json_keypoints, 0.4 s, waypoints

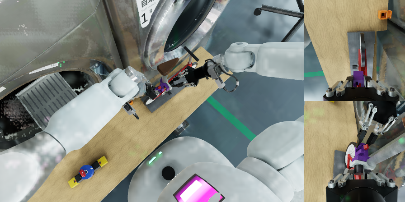R 390 -281 415, 45 53 -72, 87 -7 49, 24. L 412 -201 411, -4 -47 -88, 100 -7 -1, 25. Camera 203 13 1180, 23 -20 -95, -66 -75 0
{"right": {"points": [336.2, -344.8, 501.1, 370.8, -279.5, 404.1, 409.2, -282.5, 425.8]}, "left": {"points": [417.3, -144.8, 517.1, 435.0, -202.9, 411.1, 389.9, -199.6, 411.4]}}

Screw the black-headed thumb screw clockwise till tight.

{"right": {"points": [361.3, -345.8, 511.1, 379.2, -279.0, 412.0, 406.4, -281.2, 419.4]}, "left": {"points": [416.6, -144.1, 516.6, 427.0, -202.0, 411.0, 397.5, -200.1, 411.2]}}
